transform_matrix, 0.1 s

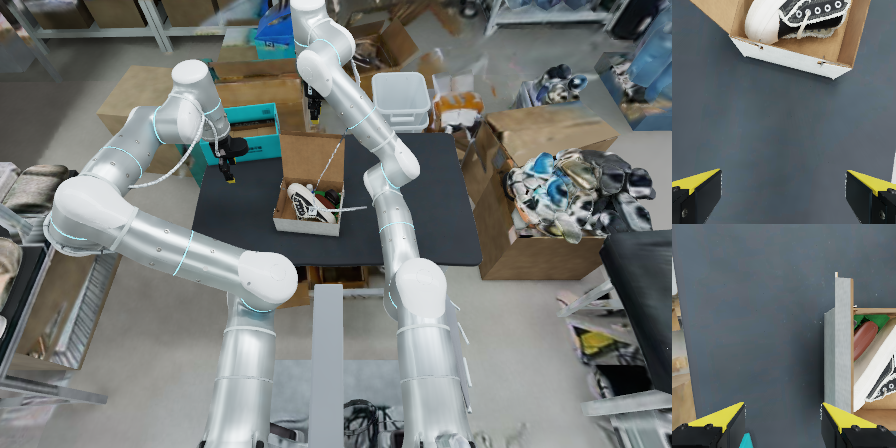R 935 80 350, 0 0 -100, -99 13 0, 50. L 739 392 270, 0 0 -100, -99 -12 0, 85. Camera -117 -18 1266, 53 2 -85, 0 -100 -2
right matrix: -0.125 -0.992 0.002 0.935 -0.992 0.125 -0.002 0.080 0.002 -0.002 -1.000 0.350; gripper: 0.050
left matrix: 0.121 -0.993 0.001 0.739 -0.993 -0.121 0.004 0.392 -0.004 -0.001 -1.000 0.270; gripper: 0.085

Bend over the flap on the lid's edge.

right matrix: -0.126 -0.992 0.001 0.939 -0.992 0.126 -0.002 0.079 0.002 -0.002 -1.000 0.340
left matrix: 0.123 -0.992 0.000 0.739 -0.992 -0.123 0.003 0.392 -0.003 -0.001 -1.000 0.270
